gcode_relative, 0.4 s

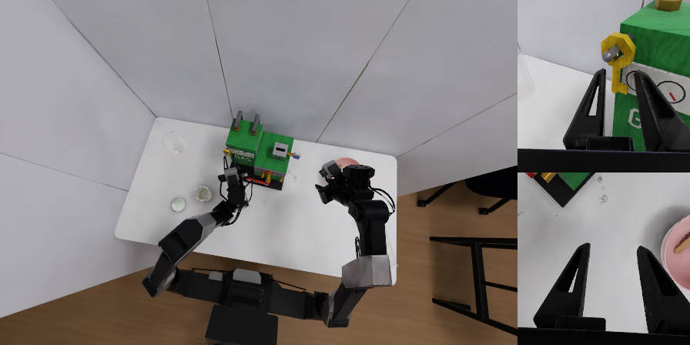R 436 -213 221, 43 32 -84, 61 -79 0, 38. L 489 140 188, 91 41 0, 41 -91 1, 28. Camera 235 -16 952, 27 4 -96, 16 -99 0

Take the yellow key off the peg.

T1 G91 G1 X0.0 Y0.0 Z0.0 A0.0 B0.0 C0.0 S37.7
T2 G91 G1 X8.7 Y3.7 Z-0.3 A0.0 B0.0 C0.0 S26.4
